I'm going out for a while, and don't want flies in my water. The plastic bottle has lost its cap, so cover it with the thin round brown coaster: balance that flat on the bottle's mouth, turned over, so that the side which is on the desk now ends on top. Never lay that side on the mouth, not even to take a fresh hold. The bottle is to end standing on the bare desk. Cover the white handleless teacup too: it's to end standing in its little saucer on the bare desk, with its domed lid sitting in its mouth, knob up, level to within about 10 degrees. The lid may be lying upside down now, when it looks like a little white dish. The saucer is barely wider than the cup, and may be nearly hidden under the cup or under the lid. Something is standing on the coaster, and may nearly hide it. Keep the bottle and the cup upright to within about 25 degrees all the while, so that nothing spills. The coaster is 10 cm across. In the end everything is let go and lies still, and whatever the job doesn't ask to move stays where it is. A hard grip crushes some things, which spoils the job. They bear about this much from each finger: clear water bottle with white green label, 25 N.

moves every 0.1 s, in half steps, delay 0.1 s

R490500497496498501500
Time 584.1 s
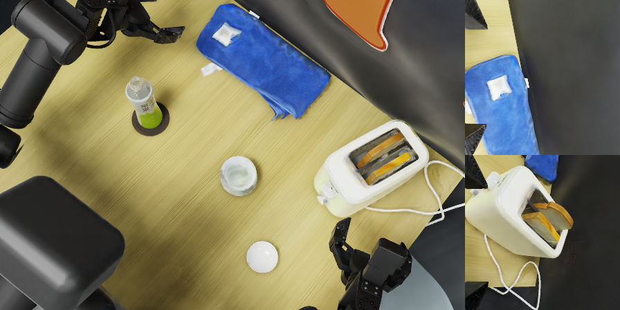C572 R574747294535558574590501457108e497737201 L467749422567558546556500417108e377730333

R480500497492498503500
R458508496486494505500
R441516494479492505500
R439528490481488501500
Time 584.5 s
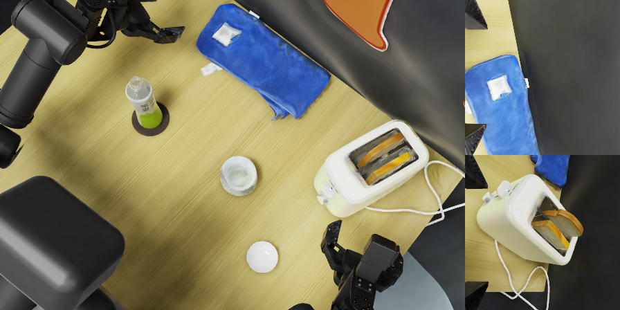C572 R568749293531565569591501459108e499736200 L467749422567558546556500417108e377730333

R463516497488492501500
R486508498491500504500e561456455
R474516494485500506500e588436448
R461522481478500506500e596424445
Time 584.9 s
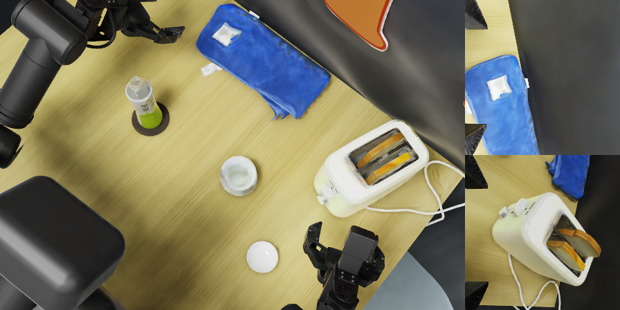C572 R560754293526571565593500463108e505732195 L467749422567558546556500417108e377730333

R440532475471496508500e590428457
R427540471467494509500e582434470
R420548469465494510500e570444484
R440538472473494507500e555454487
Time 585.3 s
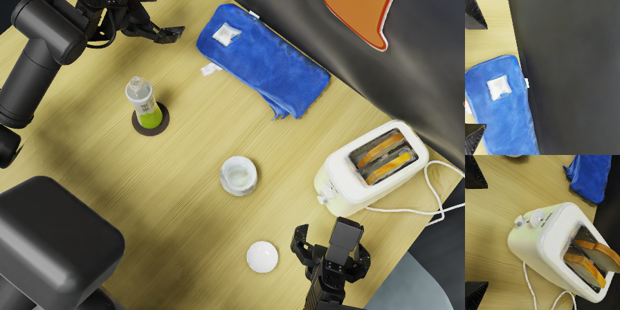C572 R552759292522579557594499466108e514726191 L467749422567558546556500417108e377730333

R444542474474494509500e542464497
R448546483476494508500
R444548491478492506500
R465530496488494504500e532468499
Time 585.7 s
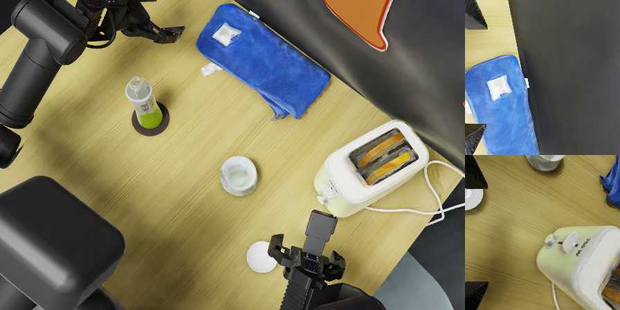C572 R540768288515589543595498470108e522719191 L467749422567558546556500417108e377730333

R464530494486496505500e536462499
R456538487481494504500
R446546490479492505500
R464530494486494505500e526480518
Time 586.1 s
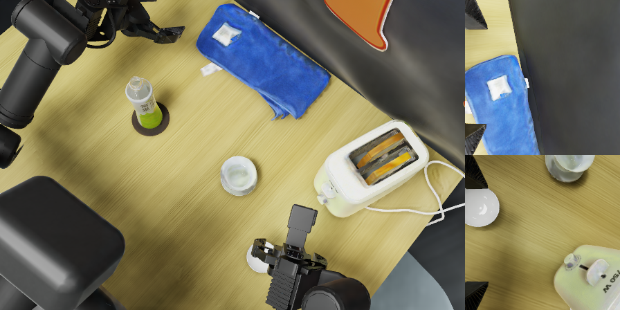C572 R531775286510594533596499473108e527715193 L467749422567558546556500417108e377730333

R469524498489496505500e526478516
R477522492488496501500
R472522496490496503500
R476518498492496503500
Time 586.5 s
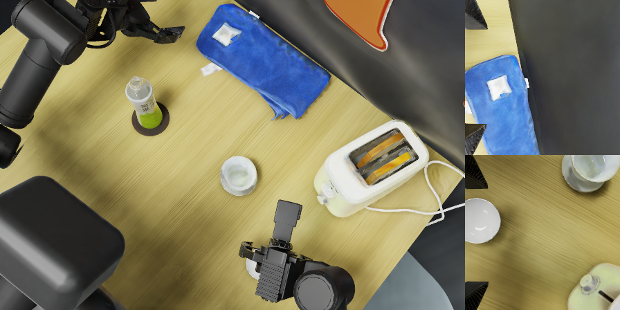C572 R524781284506597524597499477108e531713197 L467749422567558546556500417108e377730333

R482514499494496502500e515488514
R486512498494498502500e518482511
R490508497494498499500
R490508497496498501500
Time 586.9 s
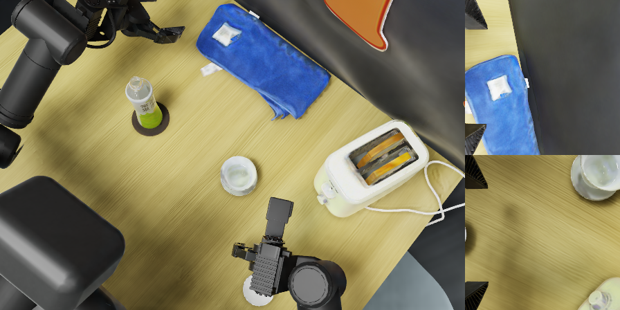C572 R521784284505598520598499478108e532712200 L467749422567558546556500417108e377730333

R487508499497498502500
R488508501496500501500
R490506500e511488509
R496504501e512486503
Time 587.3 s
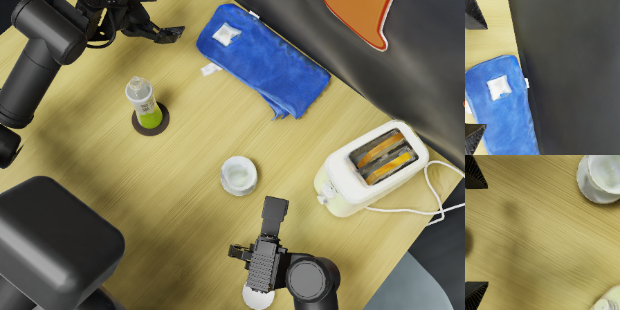C572 R518786284503598517598501478108e533712202 L467749422567558546556500417108e377730333

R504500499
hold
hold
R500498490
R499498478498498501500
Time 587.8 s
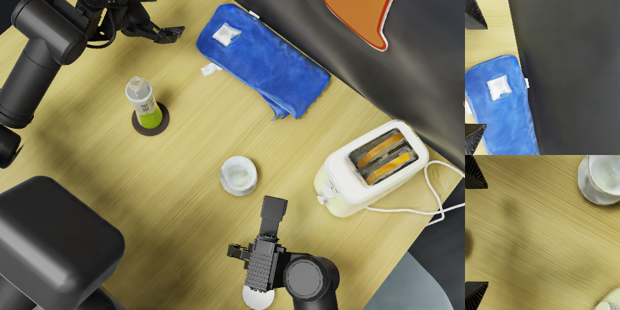C572 R519785283504598517598500479108e534710200 L467749422567558546556500417108e377730333

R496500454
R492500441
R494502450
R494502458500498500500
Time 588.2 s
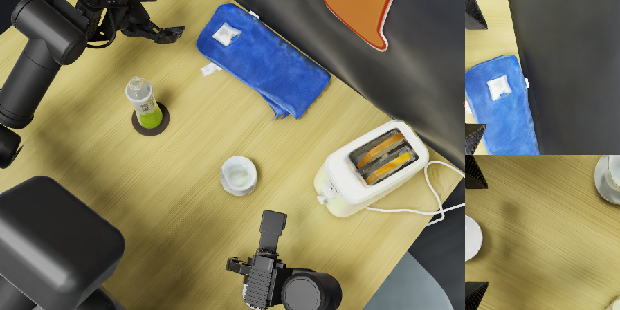C572 R518785275503598517598500480108e534707194 L467749422567558546556500417108e377730333

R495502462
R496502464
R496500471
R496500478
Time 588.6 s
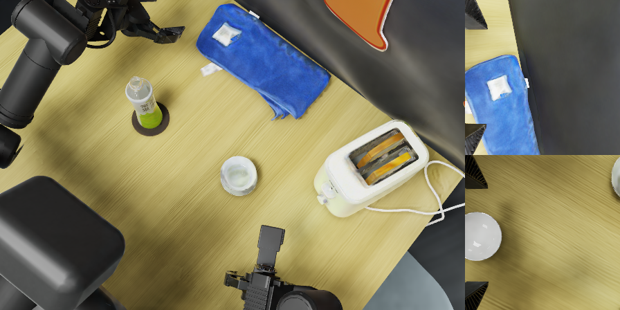C572 R517785268503598517598500480108e534702187 L467749422567558546556500417108e377730333

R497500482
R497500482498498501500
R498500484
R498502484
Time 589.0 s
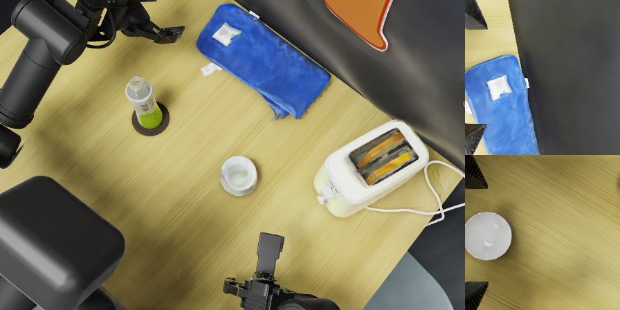C572 R516785265503599517598500481108e534699185 L467749422567558546556500417108e377730333

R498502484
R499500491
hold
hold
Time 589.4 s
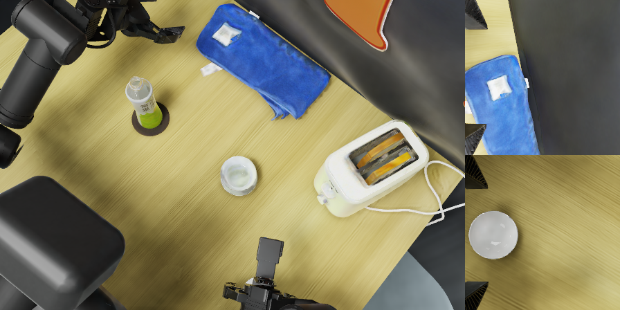C572 R516785263503599517598500481108e534697183 L467749422567558546556500417108e377730333

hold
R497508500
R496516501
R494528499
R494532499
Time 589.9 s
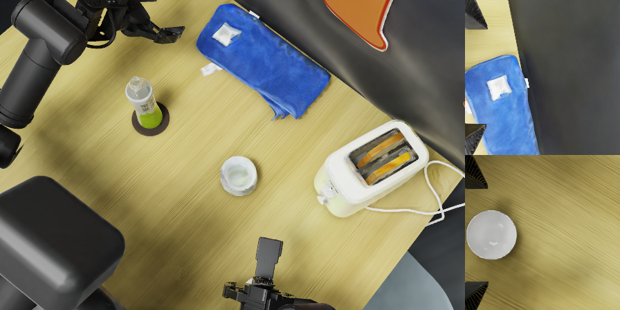C572 R516787263503598517598500481108e534698183 L467749422567558546556500417108e377730333

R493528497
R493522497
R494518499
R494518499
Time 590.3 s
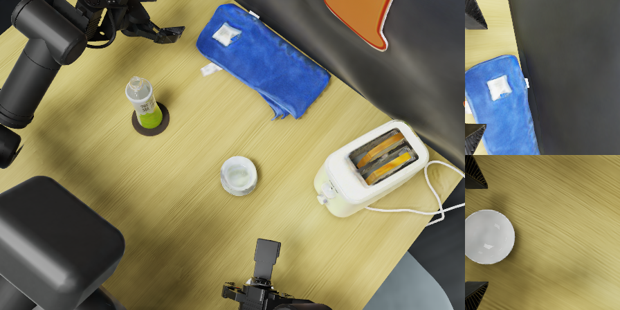C572 R516792263503598517598500481108e532701184 L467749422567558546556500417108e377730333

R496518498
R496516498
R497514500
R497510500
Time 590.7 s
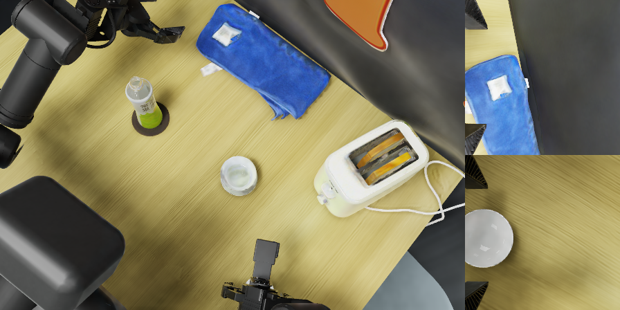C572 R515795264503599517598500481108e532703184 L467749422567558546556500417108e377730333

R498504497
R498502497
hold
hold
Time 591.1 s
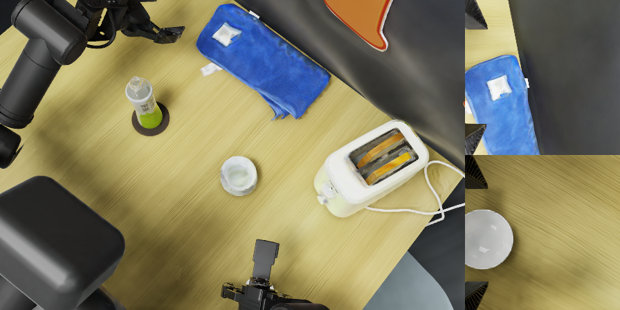C572 R515796263503599517598500481108e531703184 L467749422567558546556500417108e377730333

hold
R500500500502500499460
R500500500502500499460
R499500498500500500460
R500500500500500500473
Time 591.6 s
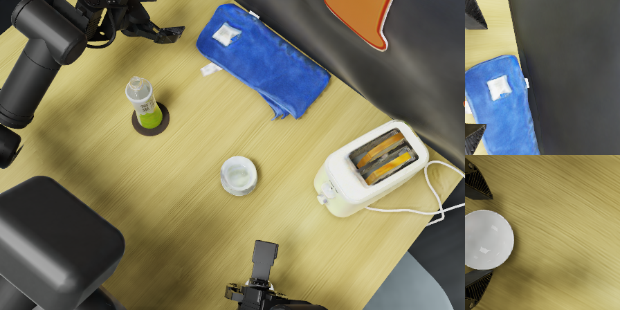C572 R515796263503598517598500481073e531703184 L467749422567558546556500417108e377730333

R501500502500500500489
R500500500500500500490
R502500499500500500490
R501490502 L501496492498502497500
R500480503 L505492484495504496500
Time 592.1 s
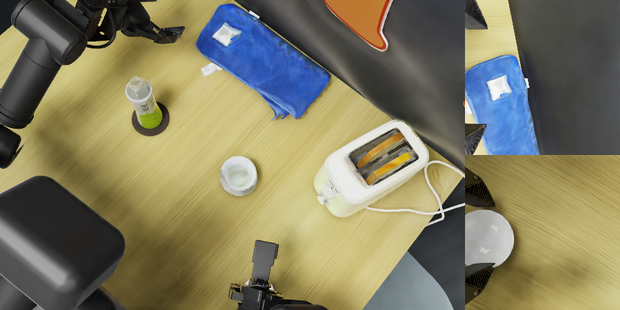C572 R515795263503599517598500481073e531702184 L467749422568558545556500417108e377730333

R499460516506500505490 L511482465489510491500
R499446526510500510490 L516472451483516487500
R498440538515502514490 L514468448482516486500
R495440548517502517490 L516466447484516485500
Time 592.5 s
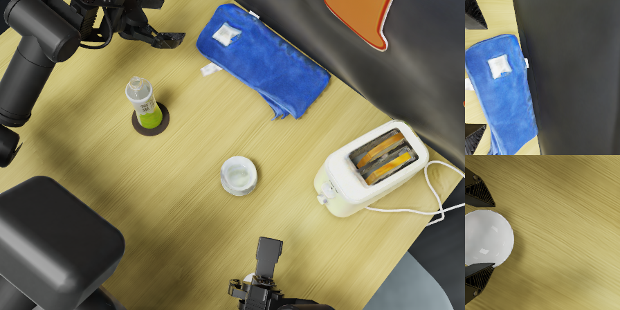C572 R513787266497598521598508481073e533698183 L470746413575557533548487413108e377730333

R499454536513502515490 L512474459486512488500
R498456541515502517490 L511478457486514488500
R492450547517502520490 L517472448482516486500
R499456543516502515490 L511476457485512489500
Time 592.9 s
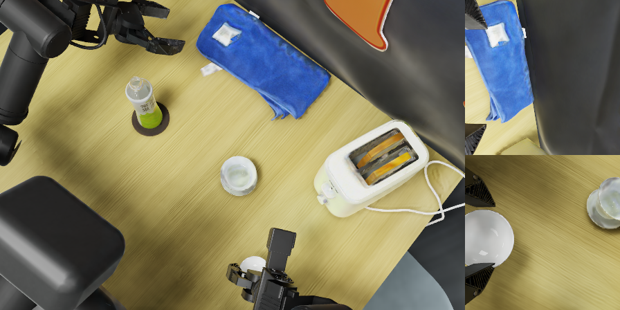C572 R511777275483593532596523482073e535693182 L473740402583552517536473411108e376730334

R499456543516502515490 L514472458486512488500e490494507
R494450546517502520490 L517470448484516485500e487494507
R497456540515502517490 L507478463486512488500
R499456543515502517490 L511478457485514489460
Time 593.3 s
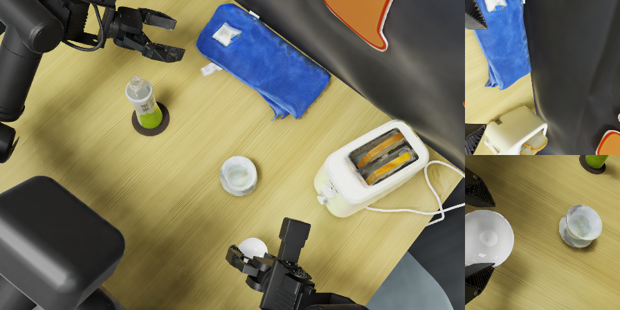C572 R509767285471585544591539485073e536691182 L476734391590544501522459412108e375729335

R492450547518502521490e497516507 L516474447482516486460
R495456544516502518490 L514476458486512488460
R492458540515502517490 L513476456485514489469e494496505
R490450547518500521490 L514472448482516486484e492494506
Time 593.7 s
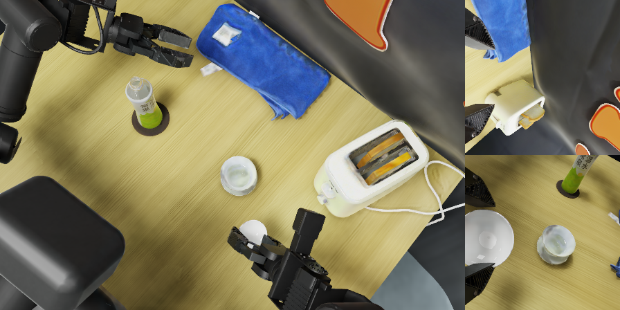C572 R507758293460575553584553489073e536693183 L480728380593534486507446416064e376729334

R495454544516502518490 L512480462485512489492
R497456544515502517490 L514480458485512489500
R489446550518500521490 L516472447482516486500
R492454543516502518490 L513476453483514487500e492496503
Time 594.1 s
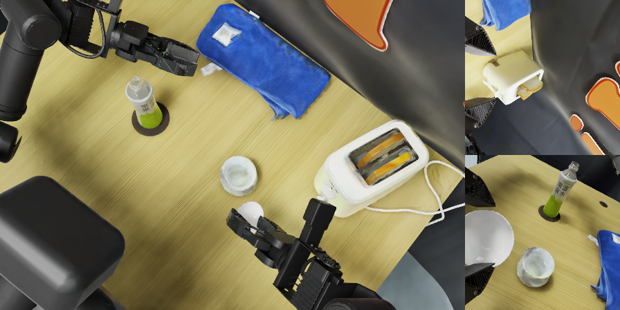C572 R505748303450561561575566496073e535697186 L482723370593523472493437423056e376729335

R493456542516502518490 L514476455485514489500e487492507
R491448549518502521490 L512480452483516487500
R493452545516502518490 L513480456485514489500
R492452543517500520490 L514478455485514489500
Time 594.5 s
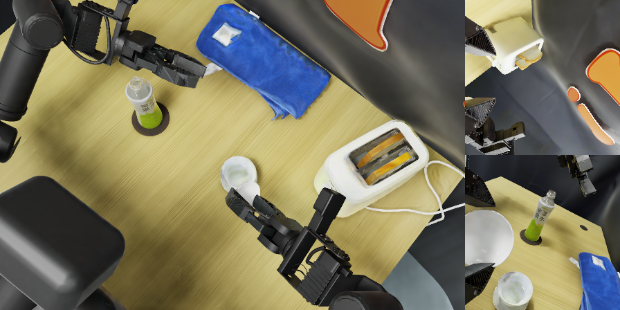C572 R504740310444548567567574502073e535702189 L485718362592512462481430431056e376729335

R491448549519502523490 L517472445482516486500e497498502
R493456542516502518490 L515478452483514487500e488494504
R491454541514500519490 L510490463487512492500
R489446550518502521490 L512484459486512491500
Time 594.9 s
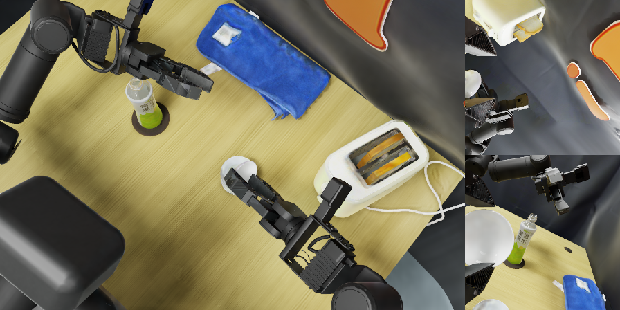C572 R502731319439532572555583511073e533707194 L488713352588499452467426442056e377729335

R489454543516502518490 L511482465489510491500
R491454541514500519490 L508488477493508493500e490492507
R492450543517500520490 L504492485495506496500e482488513
R492454540516502518490 L502502489497504500500
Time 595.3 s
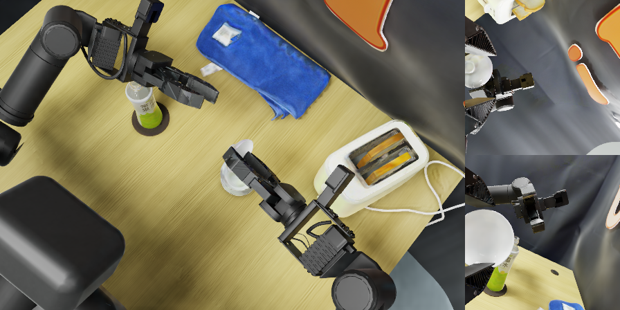C572 R500721327436515575543588520073e532713200 L489709346584490447459424450056e377730334

R495476524508502511490 L503500493
R496478518507500510490
R495474521510500510490
R495474521509500509490 Le486490508
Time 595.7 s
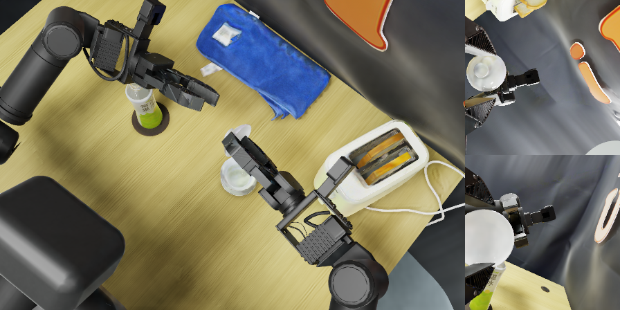C572 R499714333436502576535590527073e530717205 L490709345583489446458424451056e376729335

R496482518506500508490 Le484490509
R498484514505500506490e490514517 L500504500
R498486511504500505490
R498486511505500504490
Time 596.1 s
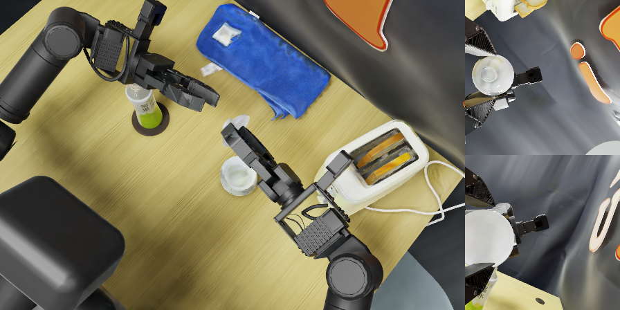C572 R498712336435497576531590529073e529719208 L490710345583489446458424451056e375728336

R498488511505500504490
R498486511505500506490
R499490508
R499494506 Le489492505
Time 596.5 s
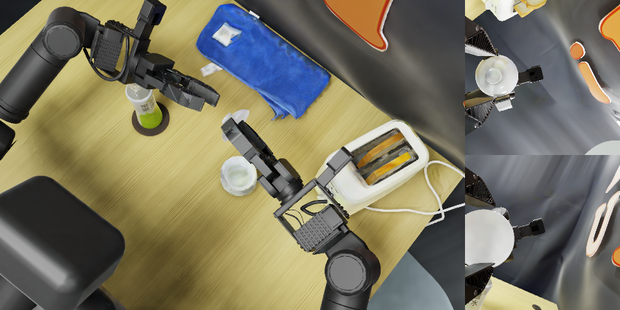C572 R498710338436493576528591532073e528720210 L490709345583489446458424451056e375728336

R500494503 Le489494505
R500496500
hold
hold
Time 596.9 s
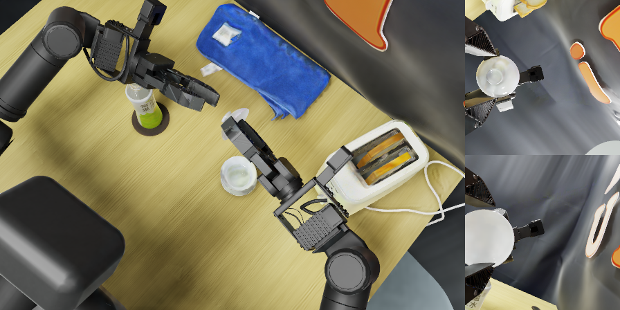C572 R498710338436493576528591532073e528720210 L490709345583489446458424451056e374727337

hold
L508500494
L516502488
L520500480
L519498479
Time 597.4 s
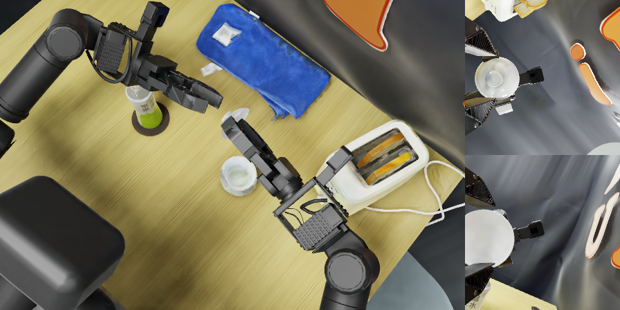C572 R498709338436493576528591532073e528720210 L492710343583490446459423451056e375728336

L515496484
L513496488
L512498489
L511498487
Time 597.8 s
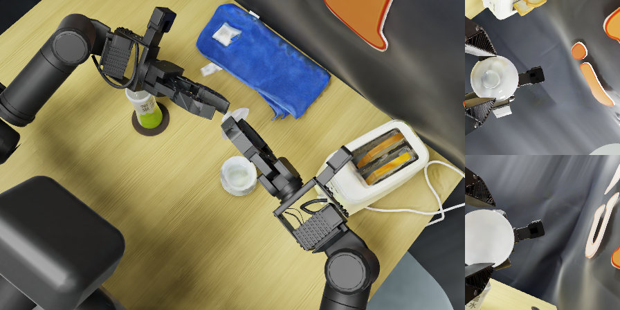C572 R498709338436493576528591532073e528720210 L495710341583489446458423451056e377729335

L511498487
L511498487
L507496493
L502496496
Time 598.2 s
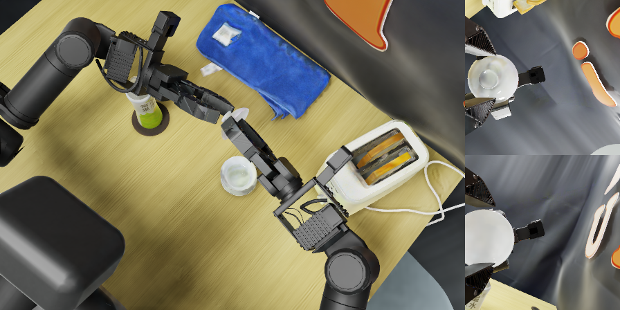C572 R498709338436493576528591532073e528720210 L497710339583489446458423451056e379730335

L500498497499500498460
L500498497499500498460
L500498497499500498468
L500498500500500500486
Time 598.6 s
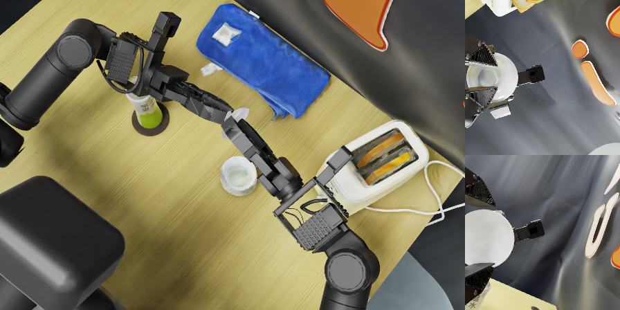C572 R498709338436493576528591532073e528720210 L497710338583488446458423452025e379730334

L500500500500500500489
L500500500500500500489
L500500500500500500489
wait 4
R500500500500500500528
R500500500500500500528
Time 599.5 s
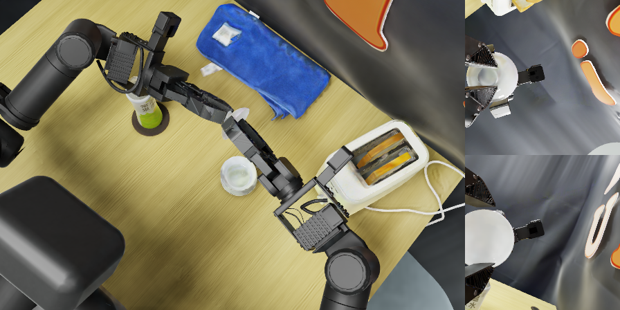C572 R498709338436493576528591532074e528720210 L497710338583488446458423451025e379730334

R500500500500500500523
R500500500500500500510
hold
hold
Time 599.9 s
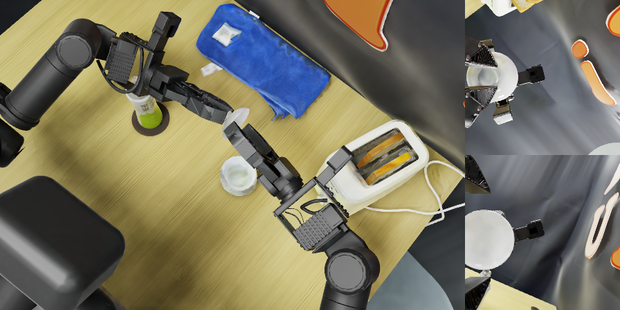C572 R498709338436493576528591532100e528720210 L497710338583489446458423451025e379730334

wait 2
R502500499
R505500496
R521500482
R539502469
R555502460 L500506500504502502490
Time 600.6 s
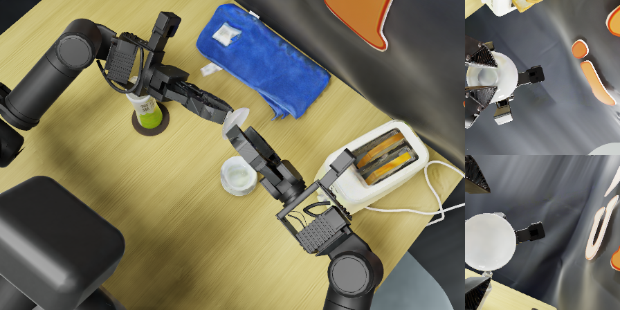C572 R501709335435492576527590533100e529718207 L497710338583489446458423451025e379730335

R557498456 L500512500506502505490
R557496456 L500512500506502505490
R555492457 L500520500511502509490
R557488456 L499526498514504512490
